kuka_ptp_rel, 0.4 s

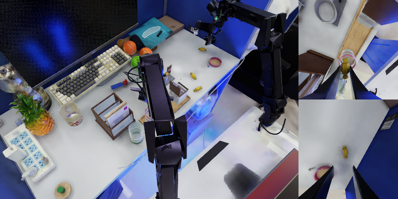R joints -14 128 118 -62 0 -48, 494 -430 85, 25 -9 -96, 53 -82 21, 40. L joints -31 110 101 -74 2 27, 338 99 128, 5 -11 -99, -84 -54 2, 21. Camera 18 368 766, 44 -35 -83, -62 -78 0

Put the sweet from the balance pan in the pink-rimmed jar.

R: GRIP(39.6)
L: PTP_REL {A1 -0.31, A2 -2.14, A3 -4.13, A4 1.36, A5 -1.09, A6 -1.81}
L: GRIP(8.8)
